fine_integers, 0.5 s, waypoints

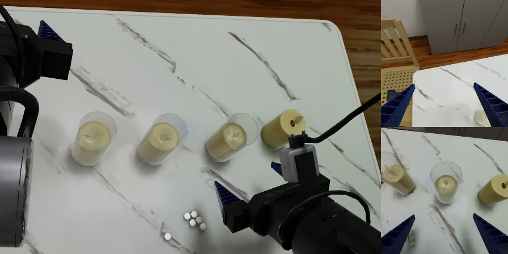R 297 -136 69, 69 19 -70, 26 -97 0, 103. L 437 225 244, 81 -11 -58, -13 -99 0, 103. Camera 151 199 716, 31 -34 -89, -11 -94 32
29668,-13596,6939,-27822,-3659,-11683,10340,43670,22496,24359,27331,-1829,14097,10340

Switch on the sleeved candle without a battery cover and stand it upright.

29772,-13237,5888,-27849,-3662,-11601,10340,43670,22496,24359,27331,-1829,14097,10340
